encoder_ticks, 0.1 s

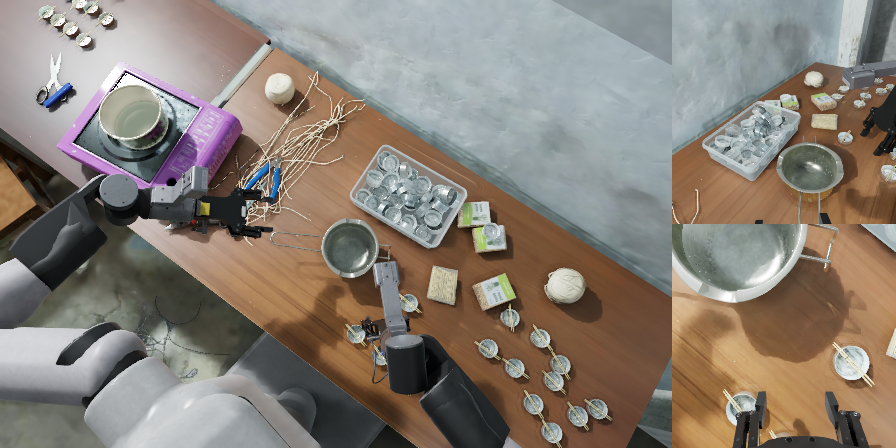R joints 64 35 -93 -114 114 48 -54, 319 -1 57, 20 23 -95, 74 -67 -1, 56. L joints 65 47 -43 -118 -42 1 -48, 298 309 177, 64 -63 -44, -71 -71 -1, 55. Camera 202 28 1034, 20 19 -96, 68 -73 0
2771,2446,985,755,3341,2593,1430,56,2792,2580,1559,710,1574,2057,1500,55

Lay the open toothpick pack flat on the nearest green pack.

2776,2480,1016,827,3298,2572,1494,63,2792,2580,1559,710,1574,2057,1500,56
